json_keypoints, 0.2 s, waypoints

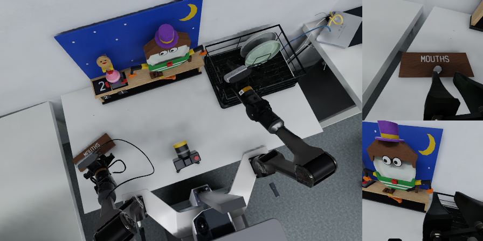R 395 -225 295, 97 15 -21, 17 -98 12, 35. L 255 395 70, 67 26 -69, 36 -93 0, 35. Camera 23 72 1080, 26 -8 -96, -32 -95 0
{"right": {"points": [278.5, -243.1, 319.8, 389.8, -198.5, 291.9, 399.4, -252.4, 298.4]}, "left": {"points": [174.3, 363.7, 153.1, 265.0, 370.1, 70.2, 245.0, 420.9, 70.3]}}

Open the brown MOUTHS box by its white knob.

{"right": {"points": [238.0, -261.2, 327.3, 347.7, -218.3, 291.2, 356.3, -272.9, 295.2]}, "left": {"points": [172.4, 368.2, 144.8, 262.7, 374.9, 61.3, 241.7, 426.1, 61.0]}}
